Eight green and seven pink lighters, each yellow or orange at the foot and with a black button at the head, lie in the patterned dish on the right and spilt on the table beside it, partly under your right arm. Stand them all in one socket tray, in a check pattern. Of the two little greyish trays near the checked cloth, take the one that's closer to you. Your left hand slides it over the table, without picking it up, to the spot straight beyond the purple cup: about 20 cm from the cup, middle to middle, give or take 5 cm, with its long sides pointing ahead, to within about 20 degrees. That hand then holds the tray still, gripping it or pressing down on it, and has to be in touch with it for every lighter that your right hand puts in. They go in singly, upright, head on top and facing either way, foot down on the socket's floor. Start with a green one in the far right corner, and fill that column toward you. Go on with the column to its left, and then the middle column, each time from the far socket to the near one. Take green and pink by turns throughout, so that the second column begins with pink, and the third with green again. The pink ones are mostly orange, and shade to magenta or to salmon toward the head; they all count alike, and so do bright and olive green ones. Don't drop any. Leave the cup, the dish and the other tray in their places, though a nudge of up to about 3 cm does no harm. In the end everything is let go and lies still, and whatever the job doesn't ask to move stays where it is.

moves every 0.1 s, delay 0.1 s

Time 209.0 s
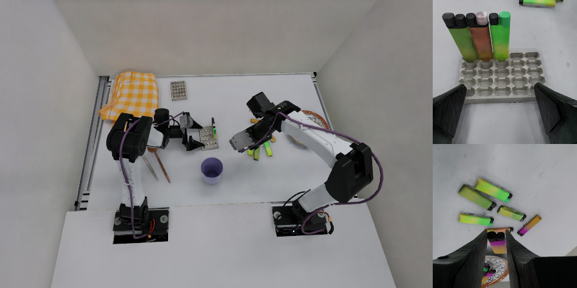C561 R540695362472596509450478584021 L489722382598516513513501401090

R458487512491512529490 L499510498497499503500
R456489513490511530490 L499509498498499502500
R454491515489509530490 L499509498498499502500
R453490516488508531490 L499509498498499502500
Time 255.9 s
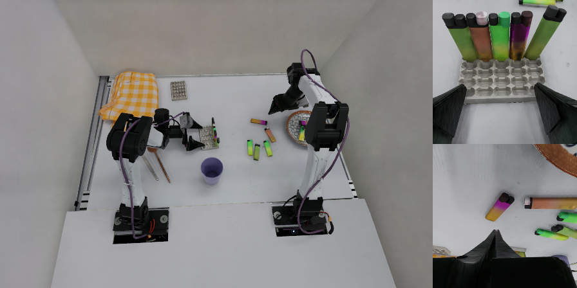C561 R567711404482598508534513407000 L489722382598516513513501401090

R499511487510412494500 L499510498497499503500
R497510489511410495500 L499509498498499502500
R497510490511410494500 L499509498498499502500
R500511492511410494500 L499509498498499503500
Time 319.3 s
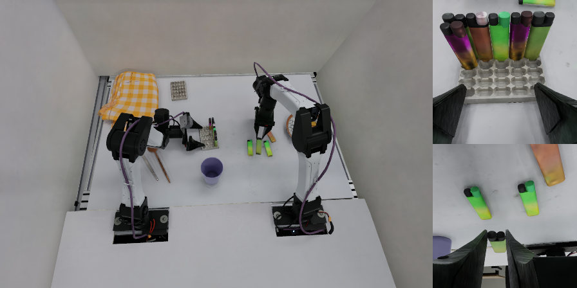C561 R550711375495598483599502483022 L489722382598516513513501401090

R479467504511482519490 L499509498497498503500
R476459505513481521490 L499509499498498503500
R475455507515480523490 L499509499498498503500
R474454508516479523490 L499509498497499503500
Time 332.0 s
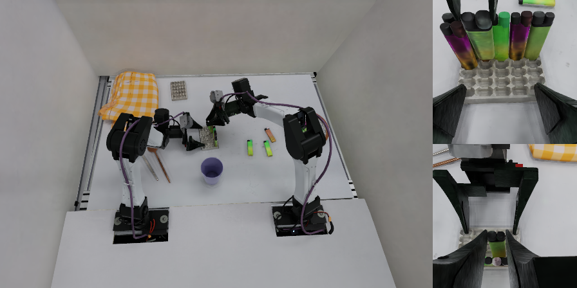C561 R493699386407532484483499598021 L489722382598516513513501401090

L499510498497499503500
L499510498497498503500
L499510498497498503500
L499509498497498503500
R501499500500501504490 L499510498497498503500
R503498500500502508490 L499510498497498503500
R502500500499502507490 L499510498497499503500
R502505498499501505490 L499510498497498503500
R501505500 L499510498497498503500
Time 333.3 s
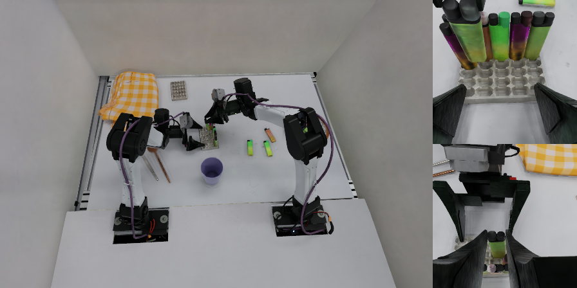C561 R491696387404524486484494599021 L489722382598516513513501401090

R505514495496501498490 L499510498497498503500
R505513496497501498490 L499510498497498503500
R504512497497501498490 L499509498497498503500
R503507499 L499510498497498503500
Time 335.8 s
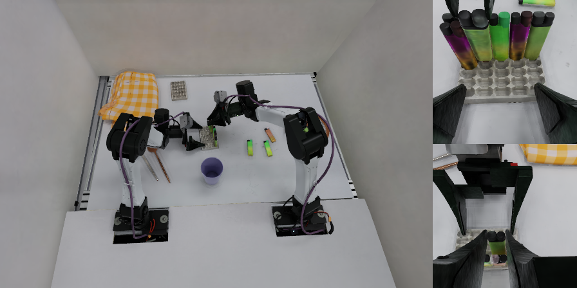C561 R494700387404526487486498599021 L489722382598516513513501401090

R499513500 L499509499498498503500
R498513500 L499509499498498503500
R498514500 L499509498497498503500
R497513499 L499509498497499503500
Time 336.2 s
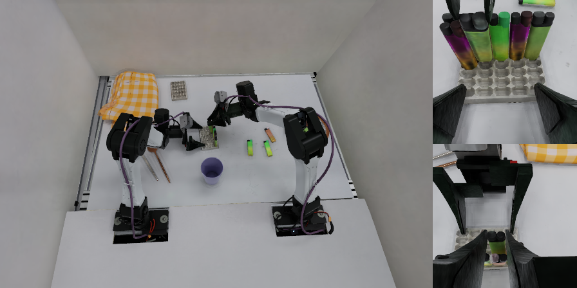C561 R494701387404526487486498599021 L489722382598516513513501401090

R497512499 L499510498497498503500
R497511499 L499509498497498503500
R497511499 L499509499498499503500
R497510498 L499509498497498503500
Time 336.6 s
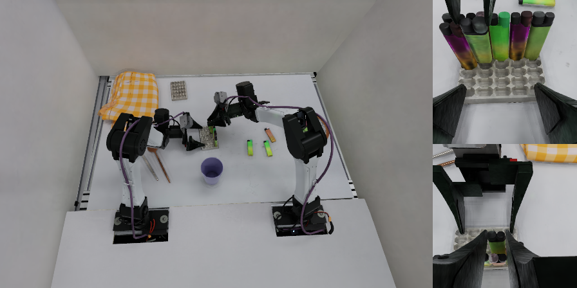C561 R494702387404526487486498599021 L489722382598516513513501401090

R497510498 L499509498497498503500
R498508498 L499509499498498503500
R498506498 L499509498497499503500
R498506499 L499509498497499503500
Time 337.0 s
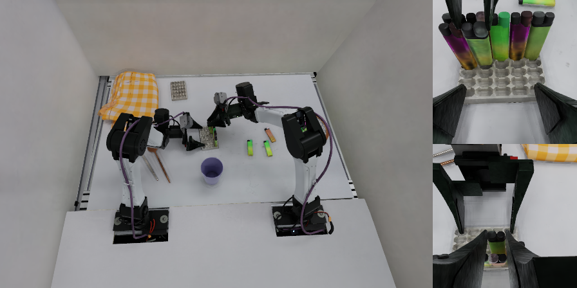C561 R494703387404525487486498599021 L489722382598516513513501401090

R498506499 L499509498497498503500
R499506499 L499509499498498503500
R499505499 L499509498498499503500
R500505500 L499509498497498503500
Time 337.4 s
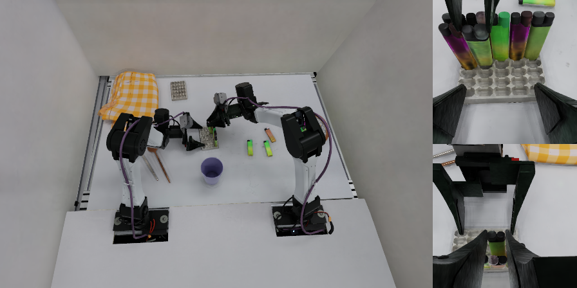C561 R493703387404524486485497599021 L489722382598516513513501401090

R501505500 L499509498497498503500
R503502501 L499509499498498503500
R503500501 L499509498497499503500
R503500501 L499509498497499503500
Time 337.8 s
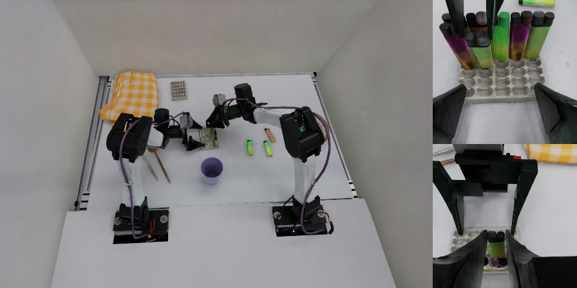C561 R493704387404525485484497599021 L489722382598516513513501401090

R503500499499501499514 L499509498497498503500
R503499498 L499509499498498503500
R503499498 L499509499498499503500
R503498498498500500494 L499509498497498503500
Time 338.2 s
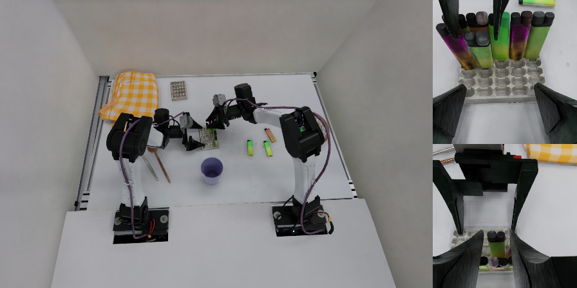C561 R493704387404525485484496599032 L489722382598516513513501401090

R503496498498500500493 L499509498497498503500
R504495498498501500493 L499509498498499503500
R505490499 L499509498498499503500
R507485499 L499509498498499503500
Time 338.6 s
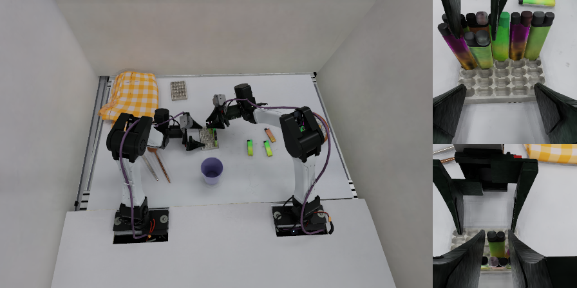C561 R493704387404525485484496599027 L489722382598516513513501401090

R512477500 L499509499498498503500
R517470501 L499509498498499503500
R527462503 L499509498498499503500
R535455506 L499509498498498503500
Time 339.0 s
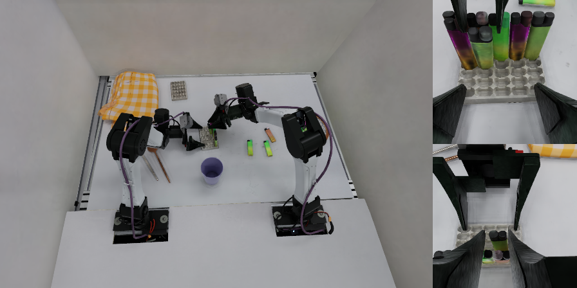C561 R496704386405527486485500599027 L489722382598516513513501401090

R535457507499503498508 L499509499498498503500
R530459506496506496508 L499509499498498503500
R525463502493508493508 L499509498497499503500
R522467501492510491500 L499510498497499503500
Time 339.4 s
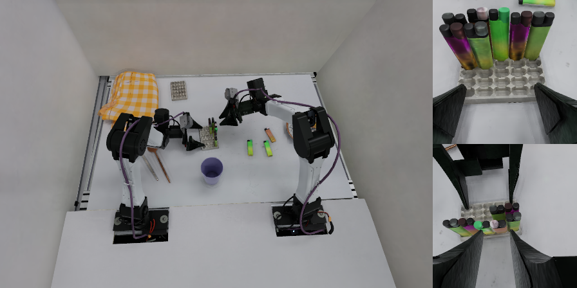C561 R508701389406534490493509599032 L489722382598516513513501401090

R523469504492512489500 L499509498497498503500
R525470507492514488500 L499509499498498503500
R527470508491515488500 L499509499498499503500
R527471508491516488500 L499509498497499503500
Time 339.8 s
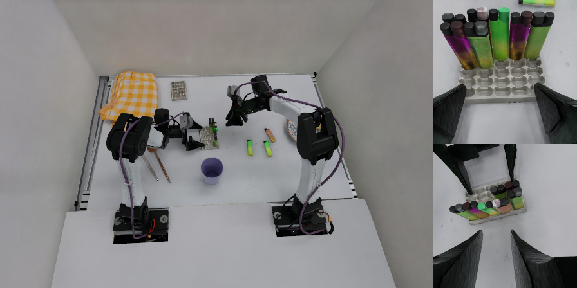C561 R515702389412547495506521598033 L489722382598516513513501401090

R526472508491516488500 L499509498497498503500
R526473507491516487500 L499509499498498503500
R526473508491516487500 L499509499498499503500
R527475508491517487500 L499509498498498503500
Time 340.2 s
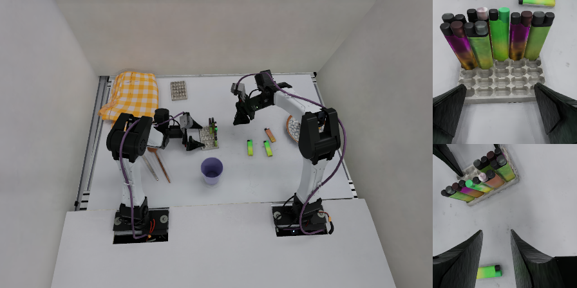C561 R523702390421562500524530592033 L489722382598516513513501401090

R527479507490517487500 L499509498497498503500
R528484507490518486500 L499509499498499503500
R528487507489518485500 L499509498497498503500
R527492507489518485500 L499509498497498503500
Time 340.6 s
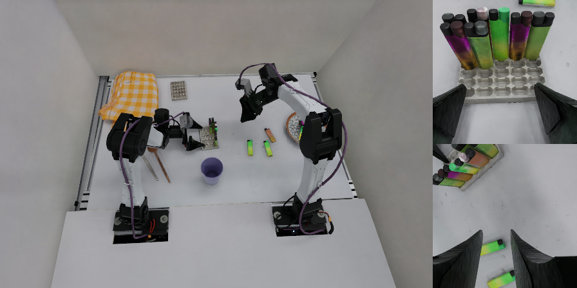C561 R532699391433574505543533584033 L489722382598516513513501401090

R528497507488518485500 L499509499498499503500
R528499506488518484500 L499509498497499503500
R528499507489518484500 L499509498497499503500
R528499507490518483500 L499509499498498503500
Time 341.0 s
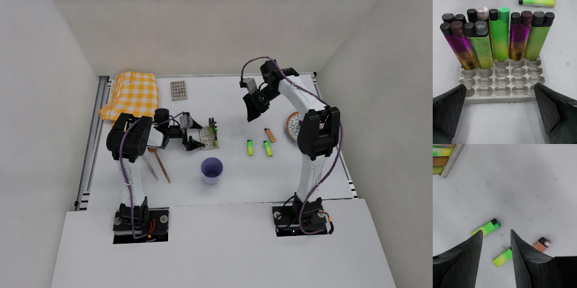C561 R540701393449586504560532573033 L489722382598516513513501401090

R528501506490518483500 L499509499498498503500
R528502506491518483500 L499509499498499503500
R527504506491518482500 L499509498497499503500
R528505506492518482500 L499509498497498503500
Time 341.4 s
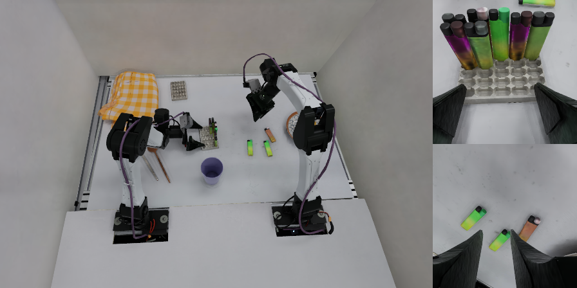C561 R548704394467595501575526561033 L489722382598516513513501401090

R527506506492517481500 L499509499498498503500
R526506505493517481500 L499509499498498503500
R519501505496513486500 L499509498497499503500
R517500504497512487500 L499509498497498503500
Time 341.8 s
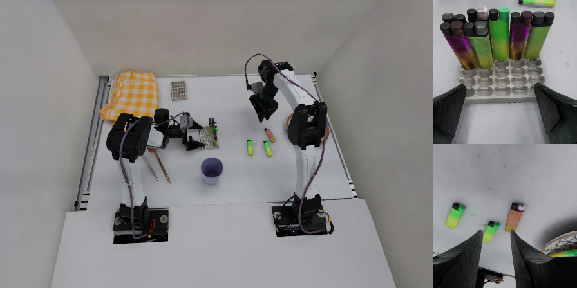C561 R556709396487599494586514549033 L489722382598516513513501401090

R515498504498511489500 L499509498497498503500
R514498506499511490500 L499509499498499503500
R513499505499510491500 L499509498497499503500
R509499504500508494500 L499509498498498503500
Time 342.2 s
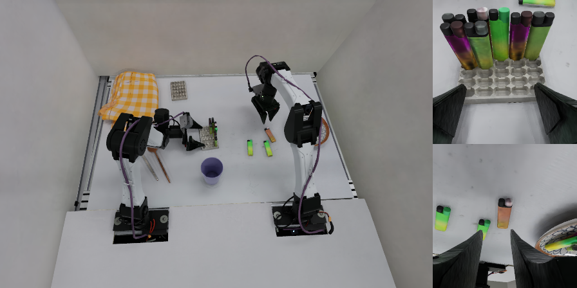C561 R560712396499600490591505542033 L489722382598516513513501401090

R505499504502506497500 L499509499498498503500
R501499505503505499500 L499509499498498503500
R500500505503505501500 L499509498497499503500
R499501506503504501500 L499510498497499503500
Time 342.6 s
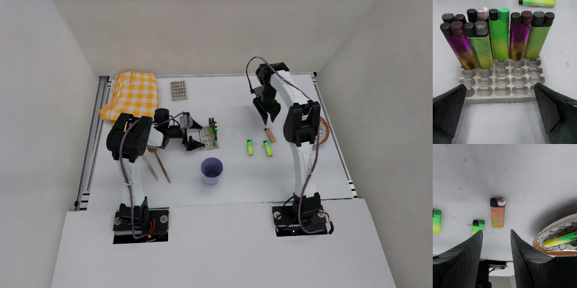C561 R562713396503599488592502539033 L489722382598516513513501401090

R499502506504504501500 L499510498497498503500
R497500506504504502500 L499509499498498503500
R498499506504504502500 L499509499498498503500
R498494508505504502500 L499509498497499503500
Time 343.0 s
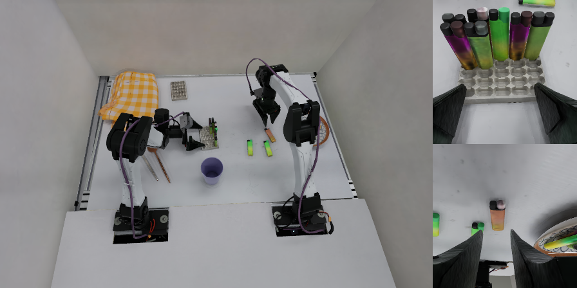C561 R562715395504599487592501539033 L489722382598516513513501401090

R497493508505504502500 L499510498497498503500
R498493507504504502500 L499509498497498503500
R498493507504504502500 L499509498498499503500
R498493507504503502500 L499509498497498503500
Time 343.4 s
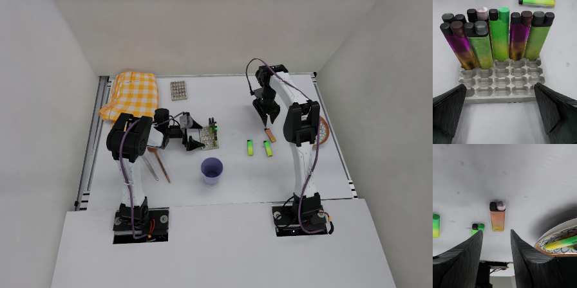C561 R562715395504599488592501538033 L489722382598516513513501401090

R497493507504502502500 L499509498497498503500
R497493506504501502500 L499509499498499503500
R497493505503501502500 L499509498497499503500
R498494503 L499509498497498503500
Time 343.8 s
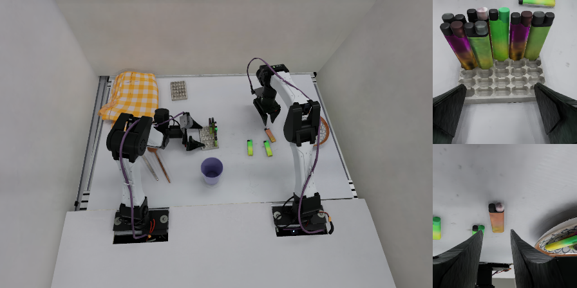C561 R563715396503599489593501536033 L489722382598516513513501401090

R498494502 L499509499498498503500
R499496500 L499509499498498503500
R499496500 L499509498497499503500
R500497500 L499509498497498503500
R500497500 L499509498497498503500
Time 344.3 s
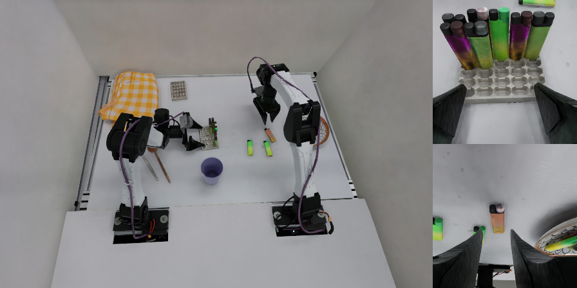C561 R562715397502600491593501536033 L489722382598516513513501401090

R500498499 L499509499498499503500
R500498499 L499509498497499503500
R500498499 L499509498497498503500
R501498499 L499509499498498503500
R501498499 L499509499498499503500
L499509498498498503500
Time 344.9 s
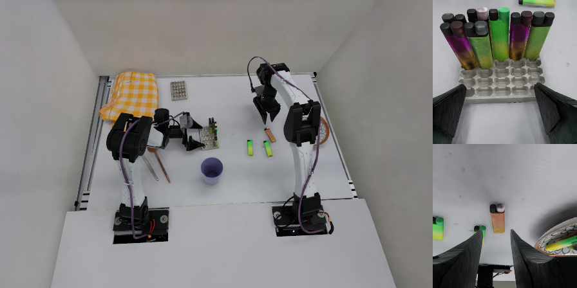C561 R562714397502600491593501536033 L489722382598516513513501401090

L499509498497498503500
L499509499498498503500
L499509498497499503500
R500511498499500500509 L499509498497499503500
R500519498500500500509 L499509498497498503500
R499520498500500500507 L499509499498498503500
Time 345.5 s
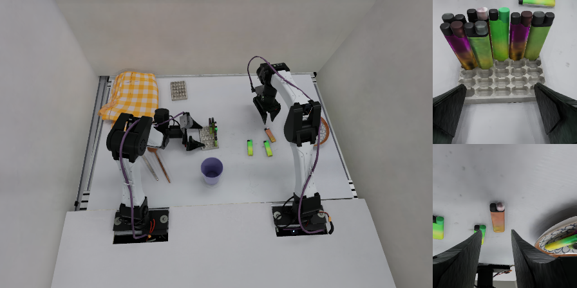C561 R562714397502600491593501536037 L489722382598516513513501401090

R499523500 L499509499498498503500
R498521504 L499509498497499503500
R499521503 L499509498497499503500
R499518502 L499509498497498503500
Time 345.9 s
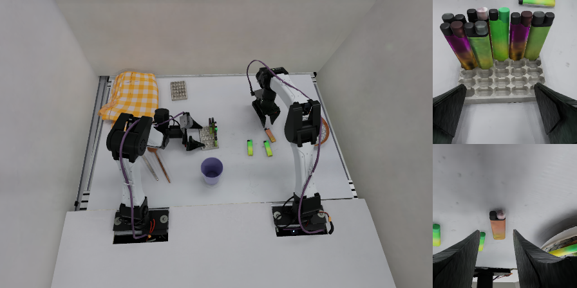C561 R562719396502600490593501536040 L489722382598516513513501401090

R499517502 L499509499498498503500
R499515502 L499509499498499503500
R500516502 L499509498497499503500
R500514501 L499509498497499503500
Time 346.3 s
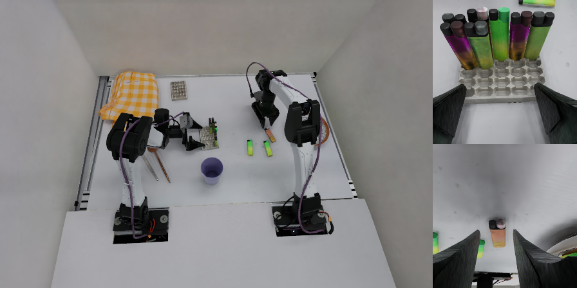C561 R562722396502600491593501536040 L489722382598516513513501401090

R500514501 L499509499498498503500
R500514500 L499509499498498503500
R500513499 L499509499498498503500
R500512498 L499509498497499503500
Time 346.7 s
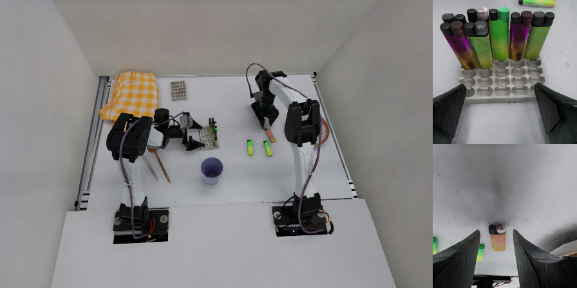C561 R562723397502600492593501536040 L489722382598516513513501401090

R500511498 L499509498497499503500
R500511498 L499509498497498503500
R500509498 L499509499498498503500
R500506499 L499509499498499503500
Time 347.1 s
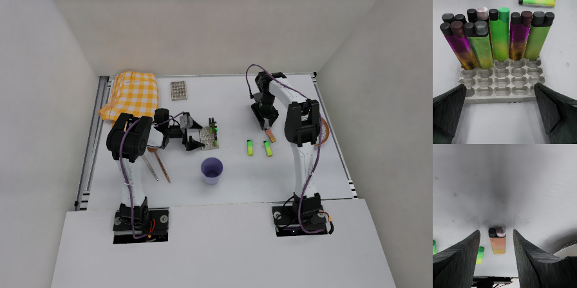C561 R562725397502600492593501536040 L489722382598516513513501401090

R500505500 L499509498497498503500
R500504499 L499509498497498503500
R500503499 L499509499498498503500
R500503499 L499509498498499503500
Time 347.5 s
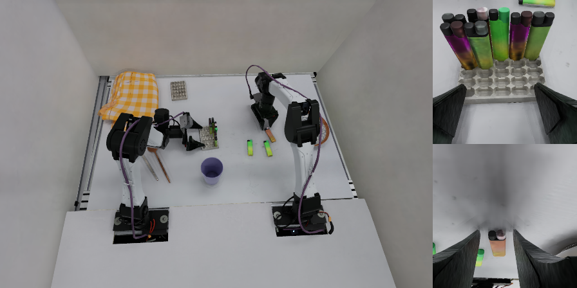C561 R562726397502600492593501536040 L489722382598516513513501401090

R500502499 L499509498497498503500
R500502499 L499509498497498503500
R500502499 L499509499498498503500
R500502499 L499509498497499503500
R501502499 L499509498497498503500
R500502499 L499509498497498503500
R500502499 L499509499498498503500
R500502499 L499509498497499503500
R500502499 L499509498497498503500
R501502499 L499509498497499503500
L499509499498499503500
L499509499498498503500
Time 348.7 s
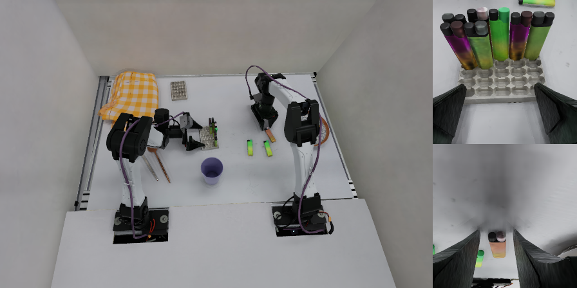C561 R562726397502600492593501536040 L489722382598516513513501401090

L499509498498498503500
R500500499499500500468 L499509499498498503500
R500500499499500500468 L499509498497499503500
R500500500499500500476 L499510498497498503500
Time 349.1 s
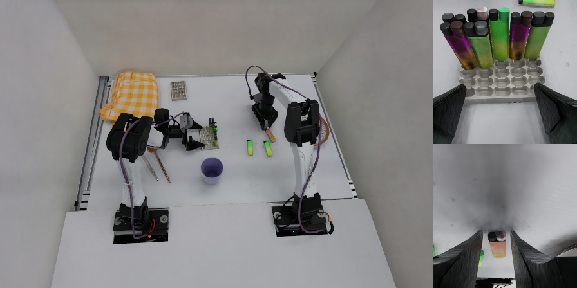C561 R562726396502600491593501536027 L489722382598516513513501401090

R499499501500500500488 L499510498497498503500
R499499501500500500488 L499509498498499503500
R499499501501500500488 L499509498497499503500
R500494501 L499510498497498503500
